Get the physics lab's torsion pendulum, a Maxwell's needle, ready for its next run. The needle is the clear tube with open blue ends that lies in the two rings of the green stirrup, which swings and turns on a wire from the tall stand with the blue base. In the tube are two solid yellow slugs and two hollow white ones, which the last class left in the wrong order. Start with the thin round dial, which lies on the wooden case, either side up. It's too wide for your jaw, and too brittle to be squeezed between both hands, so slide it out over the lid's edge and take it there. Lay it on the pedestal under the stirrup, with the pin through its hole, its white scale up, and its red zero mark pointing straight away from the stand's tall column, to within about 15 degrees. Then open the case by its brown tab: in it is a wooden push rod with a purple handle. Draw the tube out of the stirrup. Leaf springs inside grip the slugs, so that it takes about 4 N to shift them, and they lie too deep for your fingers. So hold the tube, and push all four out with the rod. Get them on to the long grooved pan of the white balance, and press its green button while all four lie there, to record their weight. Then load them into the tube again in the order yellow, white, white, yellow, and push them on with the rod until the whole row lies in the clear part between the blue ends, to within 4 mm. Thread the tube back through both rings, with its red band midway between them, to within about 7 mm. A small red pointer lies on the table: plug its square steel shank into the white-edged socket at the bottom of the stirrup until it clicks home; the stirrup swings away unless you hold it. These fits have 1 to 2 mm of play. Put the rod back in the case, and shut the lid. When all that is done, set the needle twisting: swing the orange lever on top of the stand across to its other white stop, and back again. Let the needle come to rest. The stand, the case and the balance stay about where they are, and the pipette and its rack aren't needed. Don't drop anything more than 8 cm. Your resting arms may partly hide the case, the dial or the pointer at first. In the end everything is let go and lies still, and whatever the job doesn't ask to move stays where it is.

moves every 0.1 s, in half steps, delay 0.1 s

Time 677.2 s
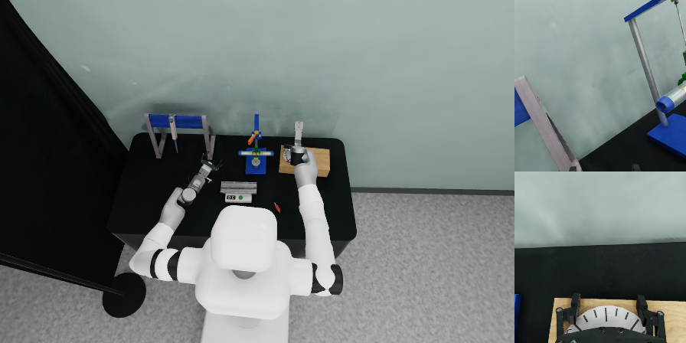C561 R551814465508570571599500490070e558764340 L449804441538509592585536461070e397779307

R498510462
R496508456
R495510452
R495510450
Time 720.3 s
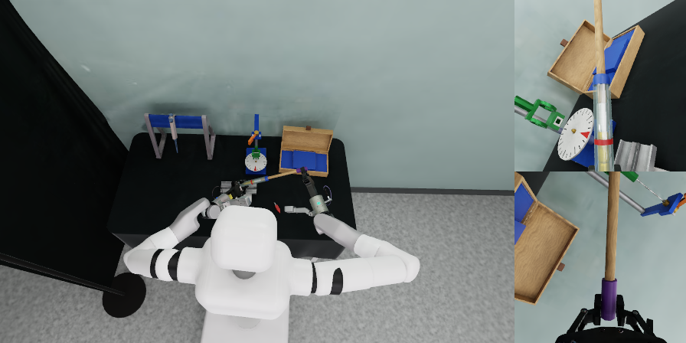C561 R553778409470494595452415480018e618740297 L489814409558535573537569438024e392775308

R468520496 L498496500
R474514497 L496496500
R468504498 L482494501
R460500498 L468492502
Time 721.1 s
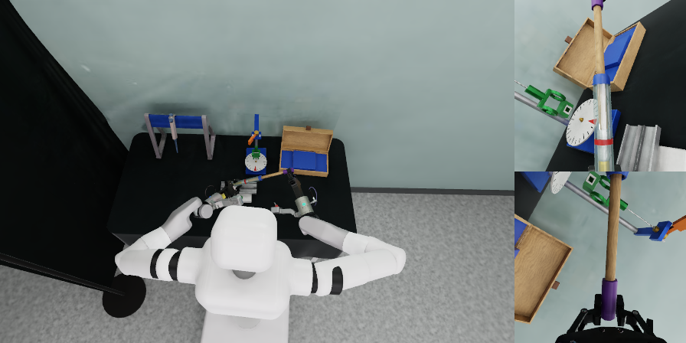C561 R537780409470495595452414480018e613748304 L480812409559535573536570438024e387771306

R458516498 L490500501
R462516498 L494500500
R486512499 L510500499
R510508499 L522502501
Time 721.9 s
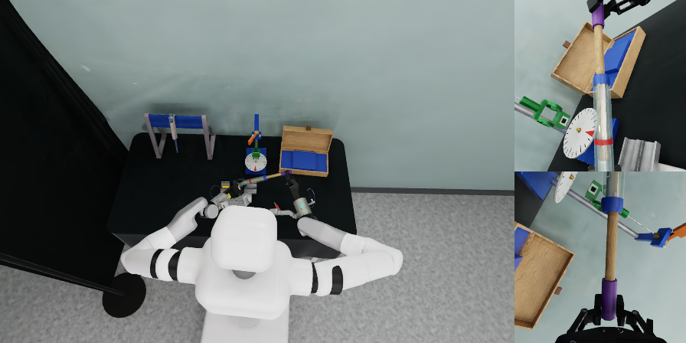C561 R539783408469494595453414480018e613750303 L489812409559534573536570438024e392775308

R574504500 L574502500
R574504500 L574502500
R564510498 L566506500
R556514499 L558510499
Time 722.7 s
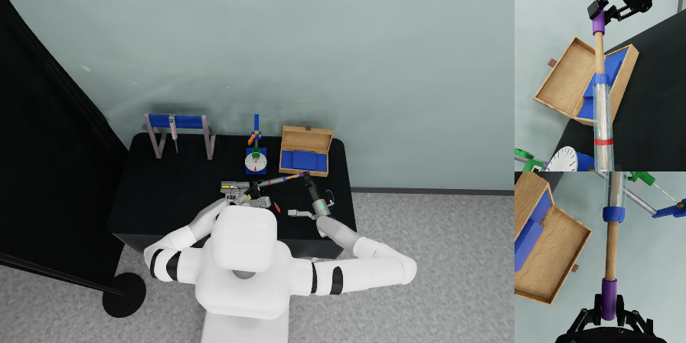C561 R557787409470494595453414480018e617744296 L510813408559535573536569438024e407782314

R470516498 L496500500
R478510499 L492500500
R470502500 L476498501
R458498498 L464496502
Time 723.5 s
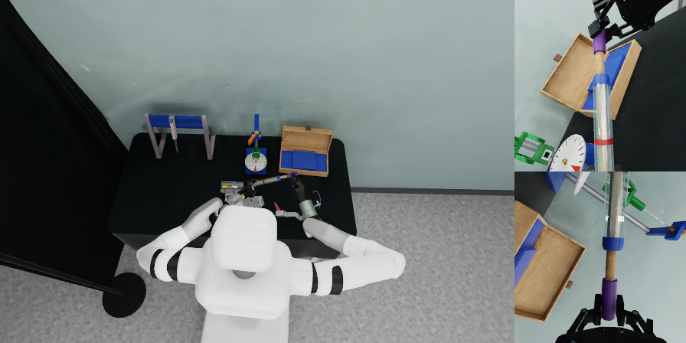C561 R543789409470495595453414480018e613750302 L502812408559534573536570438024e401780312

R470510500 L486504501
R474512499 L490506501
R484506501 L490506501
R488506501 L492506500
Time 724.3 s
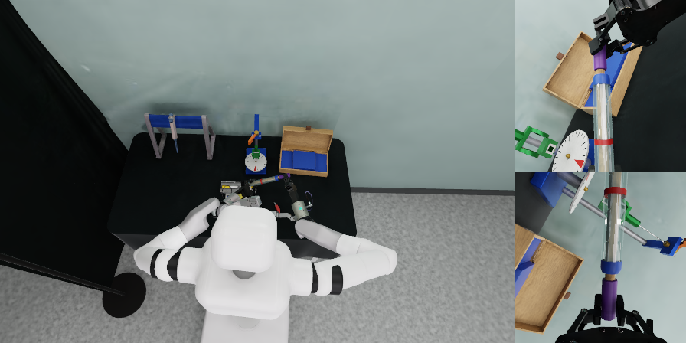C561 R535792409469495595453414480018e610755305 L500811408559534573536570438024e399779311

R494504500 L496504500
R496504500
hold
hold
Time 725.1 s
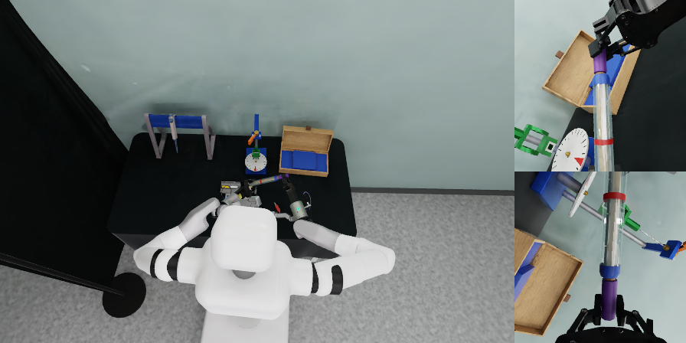C561 R534792409469495595453414480018e609756306 L500812408559535573536570438024e399779311

R508494502500500502490 L498496500500500502490
R516490501500500504490 L496494500500500504490
R530478500500500508490 L496482500500500506490
R540470500501500510490 L494476502501500510490
R544470499501500512490 L488474501503502510490
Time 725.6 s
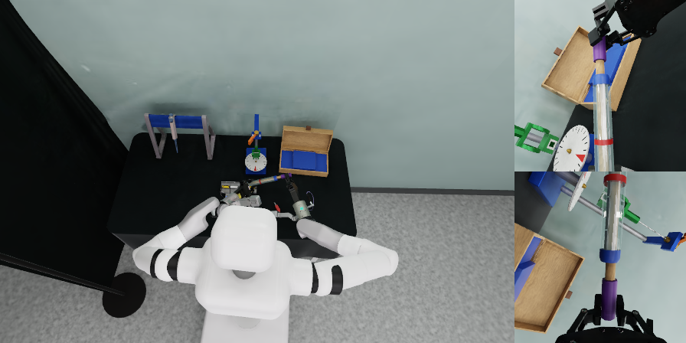C561 R538790409469494595456412480018e611754304 L498811408557538573533571438024e398778312

R546476499501500512490 L482480501503502510490
R548484499501500512490 L472488502501500512490
R548488499501500514490 L468490500501500514490
R550498499501500514490 L462492500501500514490
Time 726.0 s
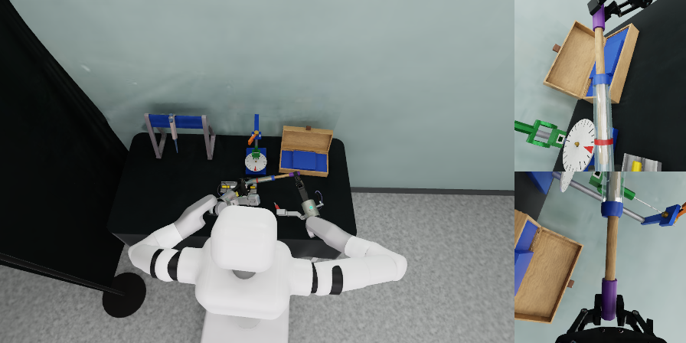C561 R548786408470491595465408480018e614750299 L494808408554542573527574438024e394775313

R550502501503500514490 L462496500501500514490
R548514501501500514490 L458500502501500516490
R548520501501502514490 L458502502501500516490
R544524499501502512490 L460504500501500514490
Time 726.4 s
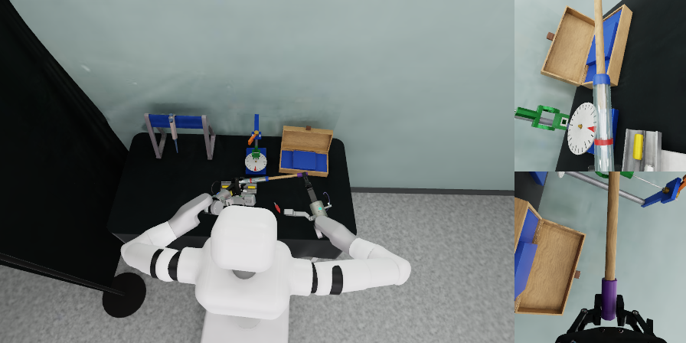C561 R557788408471487595475405479018e615749296 L485808409548548573519576438024e389771313

R536524500499500512490 L464504498501502512490
R528522500493502510490 L479510485503502512490
R522520501488502507490 L497516474505500514490
R514516501482502505490 L517526453503500514490
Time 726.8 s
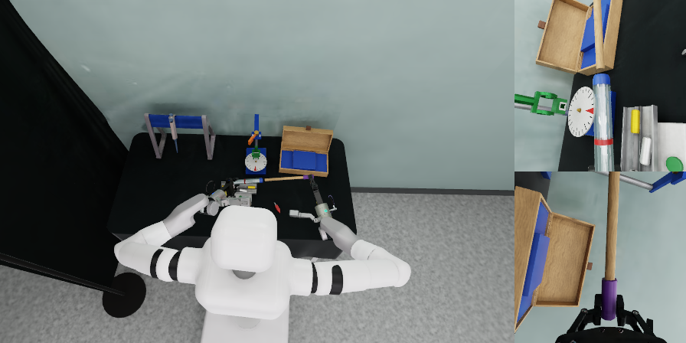C561 R564794408473489596482403483018e615749295 L478810408543551574511579440024e386767313

R510512501478504505490 L529528446505500514490
R502498502488502503490 L528520458502502508490
R502498502486500503490 L524522467500502504490
R504506502482502503490 L516522473502500506490
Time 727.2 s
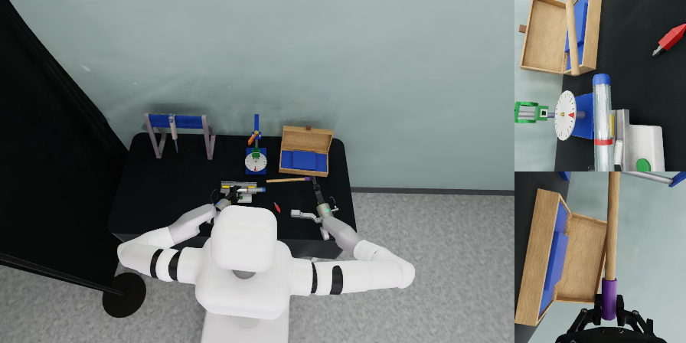C561 R566798408475502597484401497018e617746294 L482814400539552576505581442024e387769312

R502498502488502503490 L517522475
R502500502484502505490 L509518487
R506506504478502505490 L504516496
R506502504478502503490 L502512496
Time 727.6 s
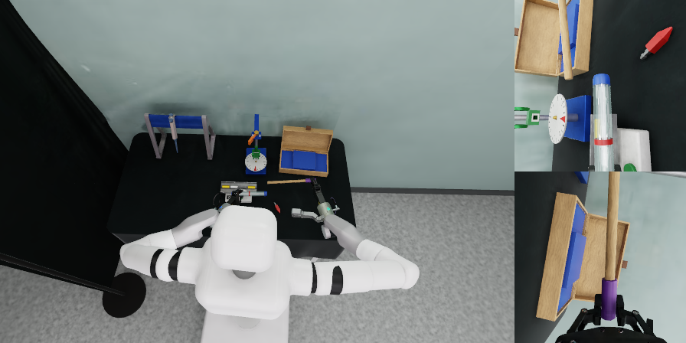C561 R568801408477515596486402512018e618743293 L484818397537552577503582443024e389771311

R506502504480504503490 L504504496
R502496504488502505490
R500496504488500505490
R504504504484502503490
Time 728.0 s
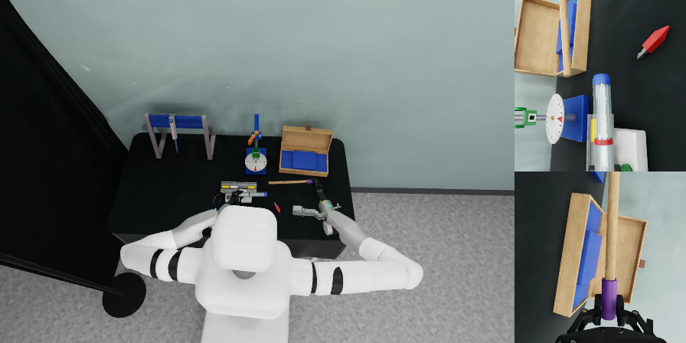C561 R569804407478528593489404527018e619739292 L484819396537552577503582443024e389771311

R502498506486502503490
R500496504490500503490
R500494504492500502490
R500494504
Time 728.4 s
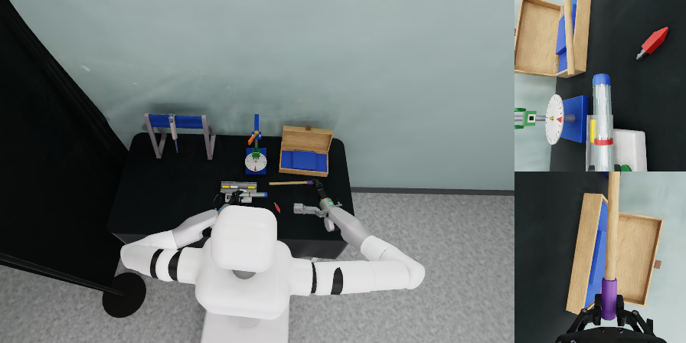C561 R570806407479538590490408537018e619738292 L484819396538553576503582442024e389772311

R496490506
R496490504
R496492504
R496492502
R496492502
R498494502
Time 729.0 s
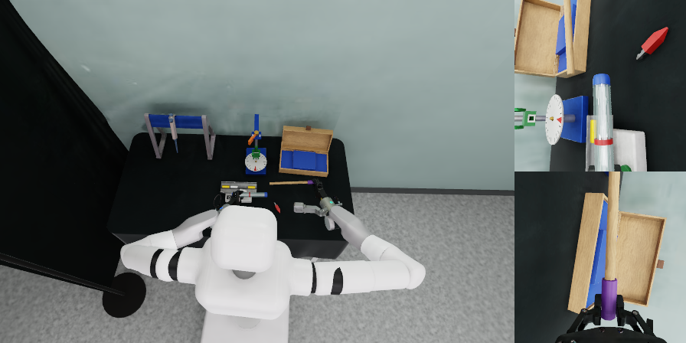C561 R570806408479539590490408538018e619737292 L484819396538553576503582442024e389772311

R500496502
hold
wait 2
L500506500500500502490
L498512500
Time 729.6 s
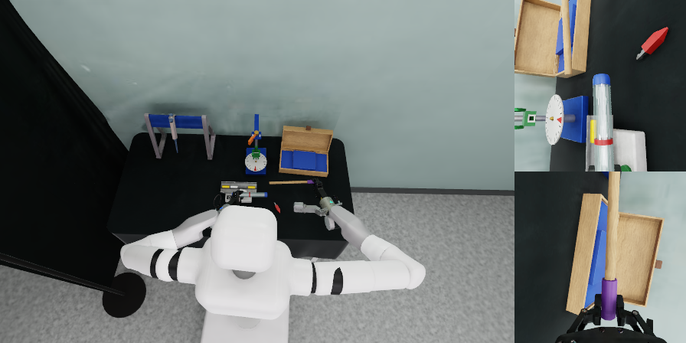C561 R570805408479539590491408538018e619737292 L484819396538552576503582443024e389772311

L498512502
L498514502
L498516500
L498518498
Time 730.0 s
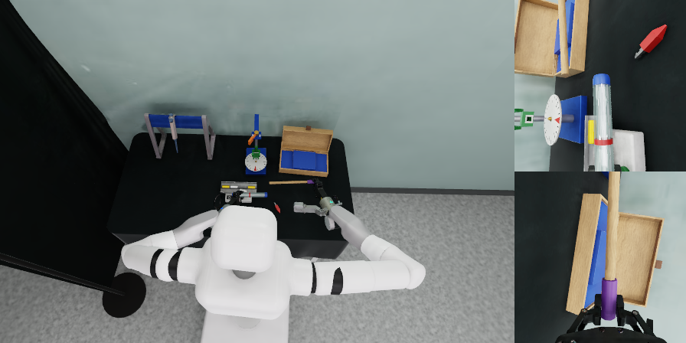C561 R570805408479539590491408538018e619737292 L484820397537552577502582443024e390772311

L498516498
L500514498
L498512498
L498508498
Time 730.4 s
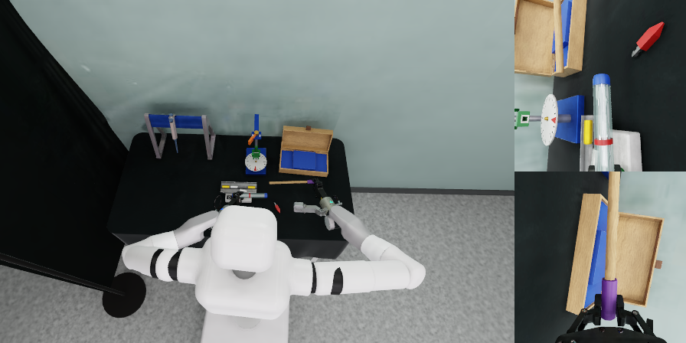C561 R570805408479539590491408538018e619737292 L484822397537552577502582443024e390773311

L498506496
L498506496
L498506498
L498506498
L498506498
L498506498
L498504498
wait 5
L500492500
L500482500
R507502514494502502490 L486464503504500502490
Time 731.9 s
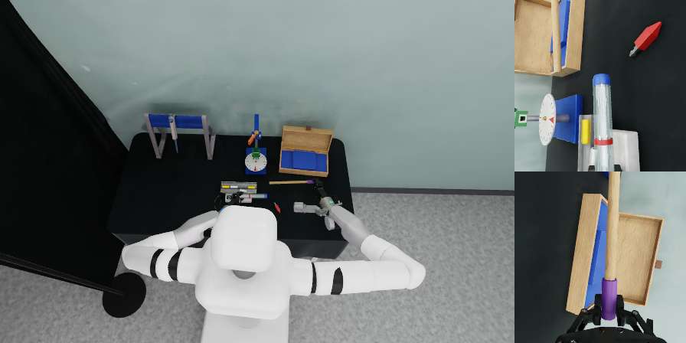C561 R570805408479539590491408538018e619737292 L484823396537553576502581442024e389772310

R513504525490502503490 L474448509508500500490
R529506556480504505490 L435458520514500499490
R540514578470506508490 L403474526518500501490
R549504595470508508490 L377492525518498505490
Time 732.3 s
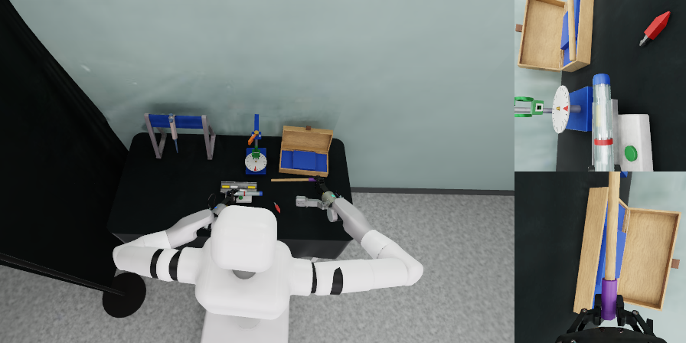C561 R574808415479550584495414550018e618739296 L475817397537549579502584446024e383766308

R549506595471508510490 L375492525518498503490
R550506597471508510490 L371496523518498503490
R550508597468508508490 L371496523518498505490
R543512586474506507490 L369500523518498505490
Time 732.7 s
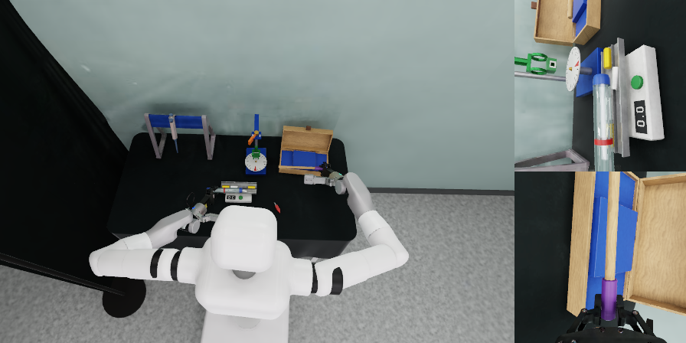C561 R583812432479568570502429570018e612744311 L450817402536540584501590457024e372753301

R536516574478506507490 L371498525518498505490
R522532541486504505490 L393506526514498505490
R509540518 L419510529514498503490
R504542500 L461516526510500501490
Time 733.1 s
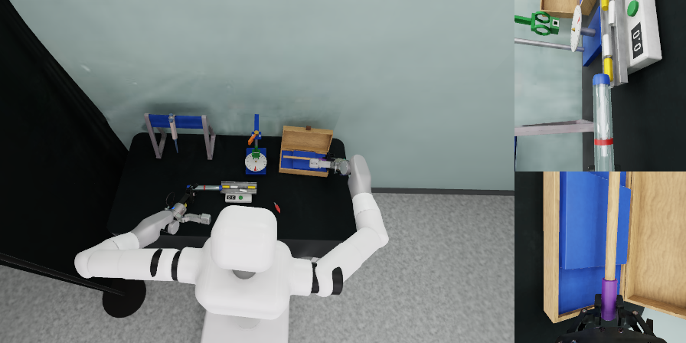C561 R589816444477575562507438578017e602746326 L427818406535532588499594466024e369745299

R502536494 L495522522
R500522496 L513510517
R500518496 L513502511
R498512496 L508494508
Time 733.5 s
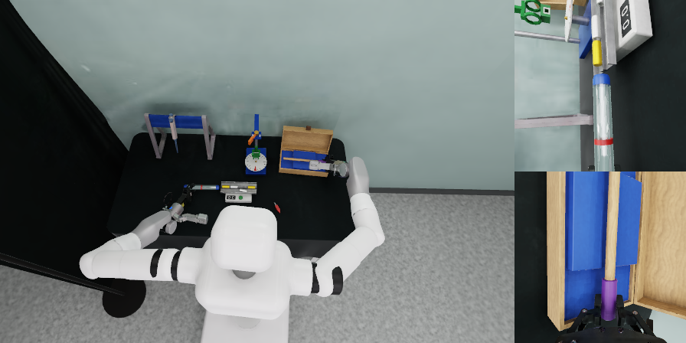C561 R590820445477575562508438578017e600748327 L424823409534531589498595468024e370749299

R500508496 L506492506
R500508496 L506488506
R500506496 L506488506
R500506496 L506488508
R500506496 L506488508
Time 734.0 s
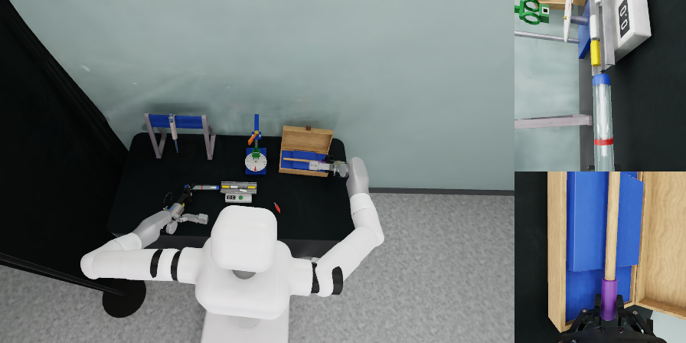C561 R589821444477575562508438578017e600748328 L424824409534531589498595468024e371750299

R500504498 L506490506
L504494504
L502496502
hold
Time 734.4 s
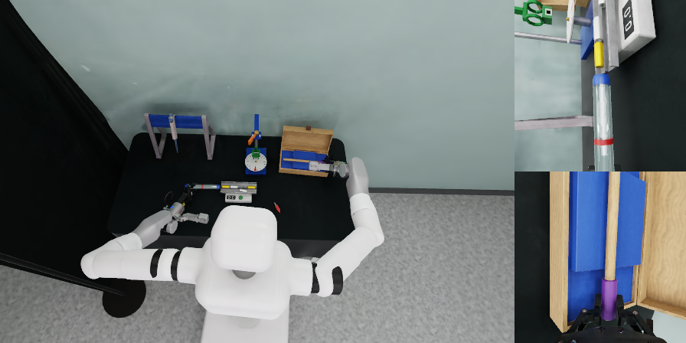C561 R589821444477575562507438578017e600748328 L425823409534530589499595469024e371750299

hold
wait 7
R500500500500502500514
R500500500500502500505
R502490492500500500510
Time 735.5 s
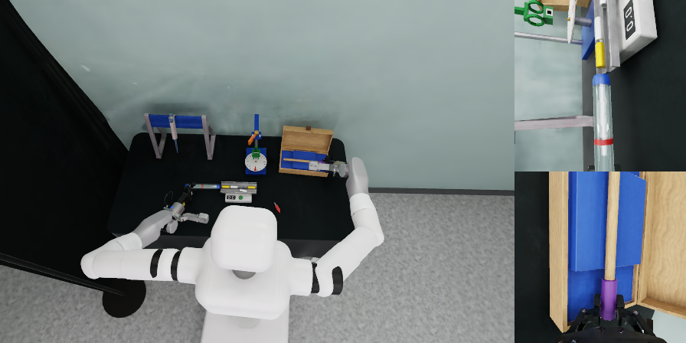C561 R590822444478576562508438578022e600748327 L425823409535529589499595469024e371750300

R505480484500500500506
R498462470500506504505
R486450461501512510500
R449442455499524522500
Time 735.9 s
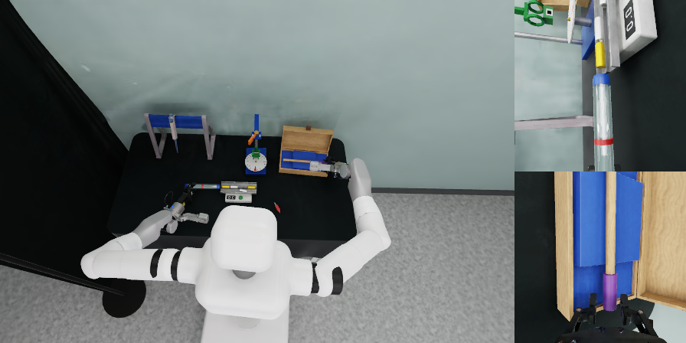C561 R589817440478576562511439579029e605747322 L425823409535529589499595469024e371750300

R419442451498538532500
R397444448500540536500
R395446446500540536500
R389466450500538534500
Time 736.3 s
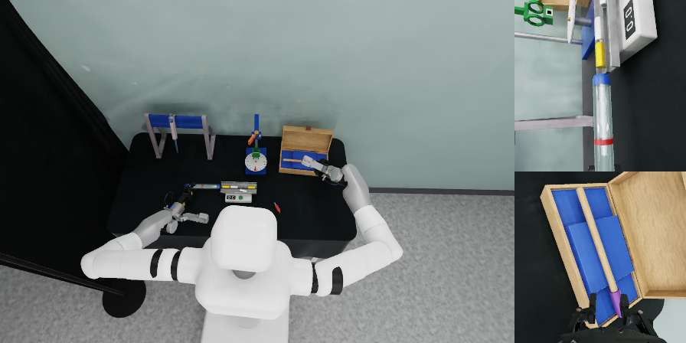C561 R574805430480571567546447571029e610747312 L425823409535529589499595469024e371750300

R383482457500534530500
R373504459497530526496
R372510463499528526500
R370514463499528526494
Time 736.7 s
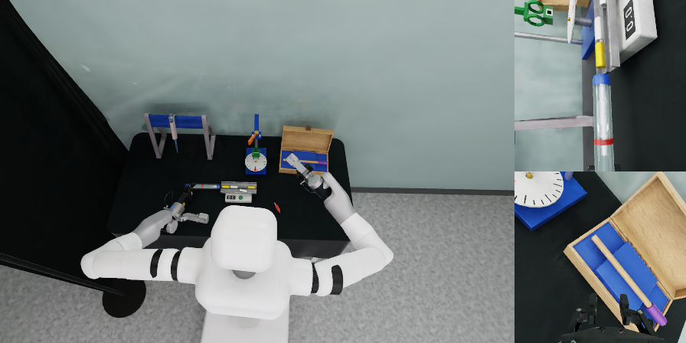C561 R552803422485568572573459555028e604759310 L425823409535529589499595469024e371750300

R372514463497530526500
R370514463498530528494
R372514463498530528500
R372516461498530528495e352574470
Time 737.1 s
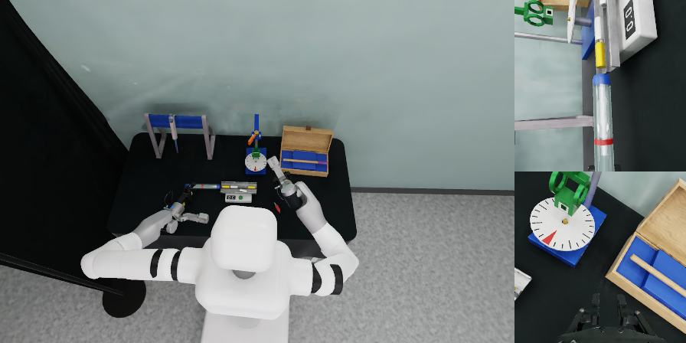C561 R527805416490565575589472536021e581780308 L425823409535529589499595469024e371750300

R374516463498530528500e358550470
R378520465495528524495
R382522467495526522500
R403526477497522518500
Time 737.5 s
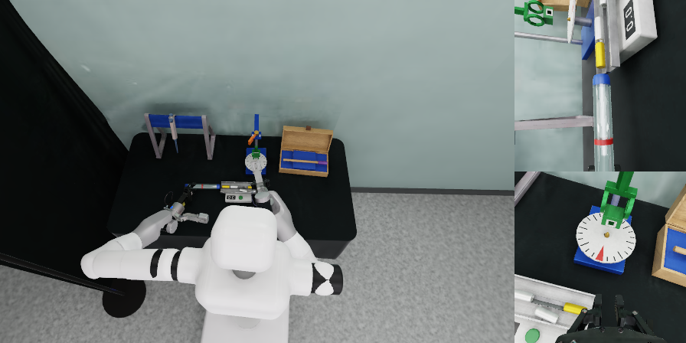C561 R503808410495564577598489515016e553790303 L425823409535529589499595469024e371750300

R423532486497516512500e452496507
R444536495498514506500e475492521
R450528505500512504500
R462522502500508504500
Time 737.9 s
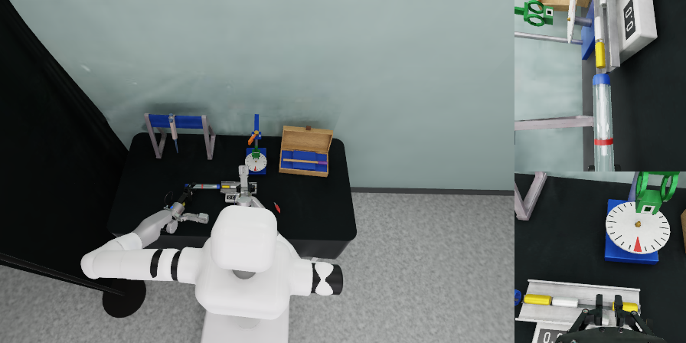C561 R487814408499564576600498502015e541790302 L425823409535529589499595469024e371750300

R476514501500506502500
R492508500e501496516
R496500502e507496516
R504496506
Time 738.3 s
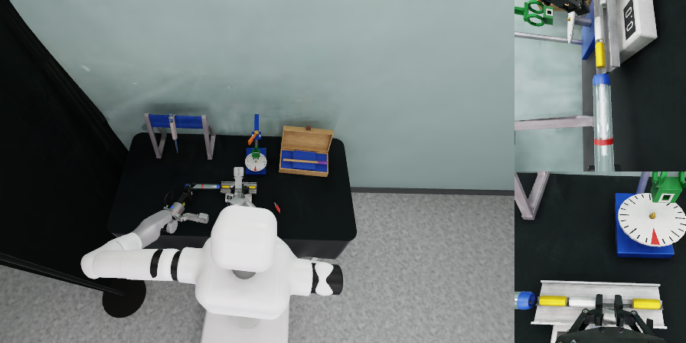C561 R482817408501565576600501499015e537789304 L425823409535529589499595469024e371750300

R504498502
hold
R504500502
hold
hold
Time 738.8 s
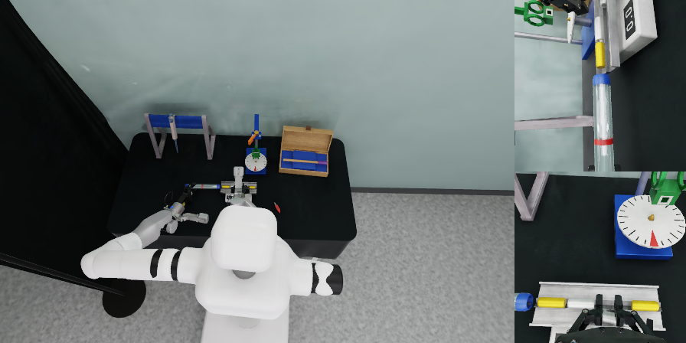C561 R483817408501564576600500498015e538789304 L425823409535529589499595469024e371750300

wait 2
R502508502
R504516506
R504524506
R502526506e519496517
R500520502e521496521
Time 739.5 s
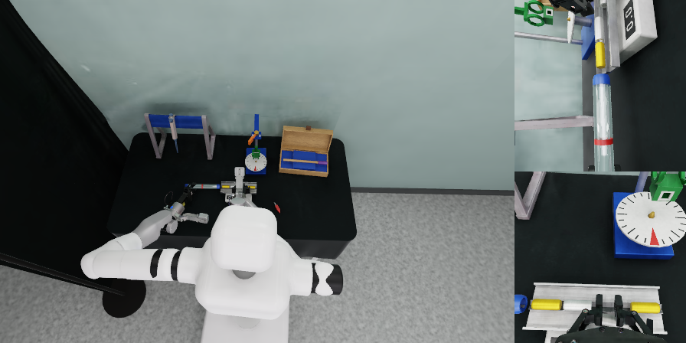C561 R483820409501565576600500498015e539789305 L425823409535529589499595469024e371750300

R502508502
R498502500500500500513
R498500498498500500513
R498498498500500500520
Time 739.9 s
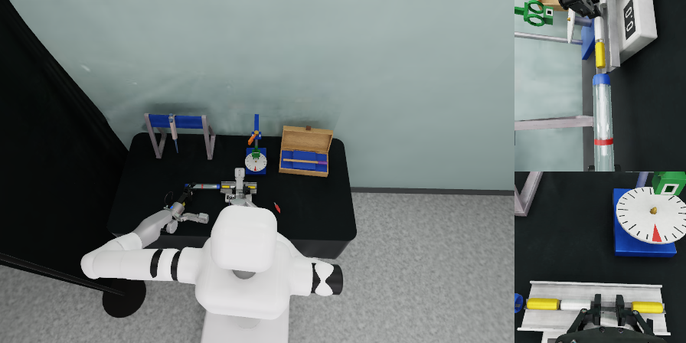C561 R484822409501565576600500498022e542788307 L425823409535529589499595469024e371750300

R496498498500500500514e511496513
R496496498500500500513e513496515
R498494502502498500507
R500486496
